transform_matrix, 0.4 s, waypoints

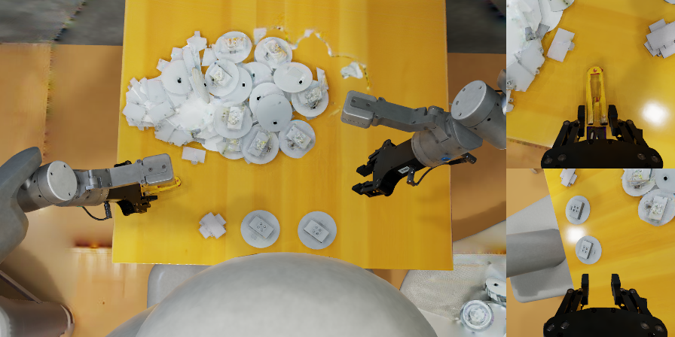R 305 -146 157, -20 51 -84, 90 -24 -37, 27. L 294 213 31, 14 -45 -88, -97 -25 -2, 28. Camera 124 22 1261, 17 1 -99, 4 -100 0
right matrix: 0.388 0.899 -0.203 0.305 0.826 -0.242 0.509 -0.146 0.408 -0.365 -0.837 0.157; gripper: 0.027
left matrix: 0.207 -0.969 0.138 0.294 -0.857 -0.247 -0.453 0.213 0.473 -0.024 -0.881 0.031; gripper: 0.028

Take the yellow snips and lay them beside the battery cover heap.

right matrix: 0.389 0.899 -0.204 0.305 0.825 -0.241 0.511 -0.146 0.410 -0.367 -0.835 0.157; gripper: 0.028
left matrix: 0.247 -0.962 0.118 0.298 -0.847 -0.273 -0.456 0.216 0.470 0.012 -0.882 0.016; gripper: 0.021
